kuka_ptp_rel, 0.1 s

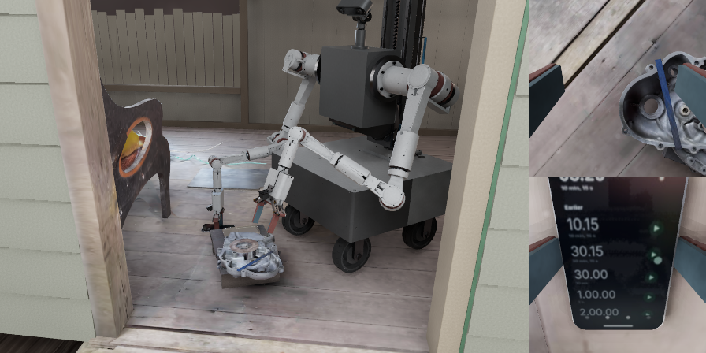R joints 110 -79 -83 -62 8 83 25, 476 -425 4, 1 1 -100, -59 -81 -1, 77. L joints -117 -77 143 -110 -9 103 -59, 621 241 329, 41 3 -91, 8 -100 0, 77. Torso joints 21. Base. Camera 1294 1423 1000, -47 -81 -34, -87 50 0

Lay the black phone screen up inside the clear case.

R: GRIP(58.5)
L: GRIP(78.2)
